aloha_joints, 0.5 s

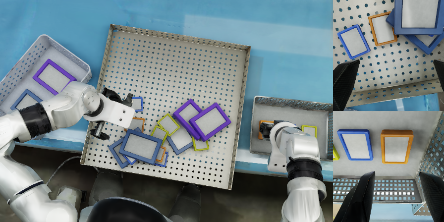R joints -95 -70 114 23 -68 -43 -4, 331 -270 66, 33 4 -94, -15 99 -1, 50. L joints -81 74 -85 -16 -36 32 -55, 242 129 86, -7 -29 -95, -100 9 4, 84. Camera 135 -35 966, 19 5 -98, 25 -97 0
[-1.415, 1.292, -1.483, -0.287, -0.630, 0.557, -0.957, 0.99, -1.658, -1.223, 1.990, 0.403, -1.191, -0.746, -0.076, 0.59]

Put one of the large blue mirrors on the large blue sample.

[-1.520, 0.944, -1.418, -0.425, -0.884, 1.142, -0.706, 1.00, -1.658, -1.223, 1.990, 0.403, -1.191, -0.746, -0.076, 0.60]
